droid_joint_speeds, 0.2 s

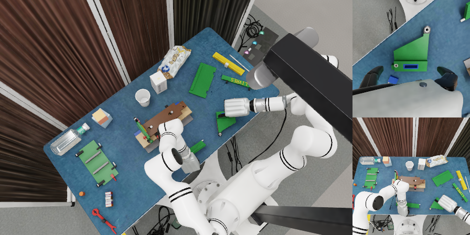R joints 47 -62 -29 -106 -91 69 -28, 279 -243 108, 0 0 -100, 57 82 0, 97, tips -7 44 130, -8 157 136, -15 88 81, -33 87 76, -52 92 73. L joints -102 -103 4 -44 -165 70 -359, 274 45 18, 48 -21 -85, -84 15 -52, 31, tips -7 72 138, -6 125 145, 6 89 89, 23 90 84, 42 97 82. Camera 139 207 1201, 26 -21 -94, -64 -77 0

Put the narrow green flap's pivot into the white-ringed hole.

[0.00, 0.00, 0.00, 0.00, 0.00, 0.00, 0.00, 0.00, 0.000, 0.000, 0.000, 0.000, 0.000, 0.000, 0.000, 0.000, 0.000, 0.000, 0.000, 0.000, 0.000, 0.000, 0.000, 0.02, -0.04, -0.01, 0.07, 0.01, 0.04, 0.01, 0.90, 0.000, 0.041, -0.012, 0.002, -0.041, -0.016, 0.000, 0.000, 0.000, 0.000, 0.000, 0.000, 0.000, 0.000, 0.000]
